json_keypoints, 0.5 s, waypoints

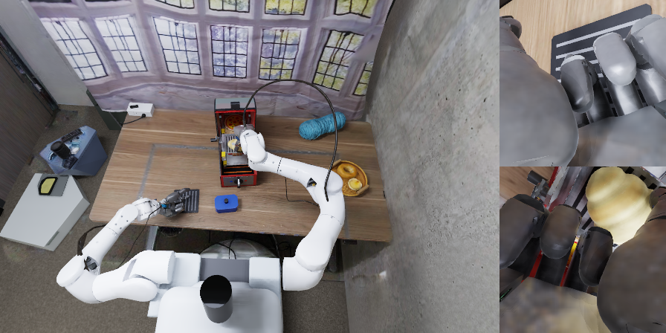R 636 13 221, 0 0 -100, -100 6 0, 53, tips -50 -134 238, -48 -200 239, -15 -137 142, 7 -135 145, 23 -142 130. L 443 247 59, 54 -82 -17, -8 14 -99, 54, tips -42 132 233, -41 197 234, -12 139 145, 10 140 147, 28 145 133. Camera -161 -49 1350, 52 0 -86, 4 -100 2
{"right": {"points": [636.4, 13.0, 340.9, 672.4, 10.8, 220.8, 599.9, 15.2, 220.9], "thumb": [-50.1, -133.9, 237.7], "index": [-48.3, -200.2, 238.7], "middle": [-14.6, -136.7, 142.3], "ring": [7.4, -135.4, 145.0], "little": [23.1, -141.6, 129.7]}, "left": {"points": [377.8, 345.6, 78.8, 439.7, 252.1, 22.5, 445.9, 241.4, 95.0], "thumb": [-42.5, 132.4, 232.9], "index": [-40.9, 197.4, 233.8], "middle": [-12.2, 139.1, 144.7], "ring": [10.2, 140.3, 146.7], "little": [28.3, 144.8, 133.3]}}

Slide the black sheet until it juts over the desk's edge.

{"right": {"points": [636.5, 13.1, 340.9, 649.8, 12.2, 220.8, 622.4, 13.9, 220.9]}, "left": {"points": [356.8, 345.0, 72.4, 418.7, 251.7, 14.6, 425.1, 240.7, 90.1], "index": [-40.9, 197.2, 233.8], "middle": [-12.3, 139.2, 144.7]}}
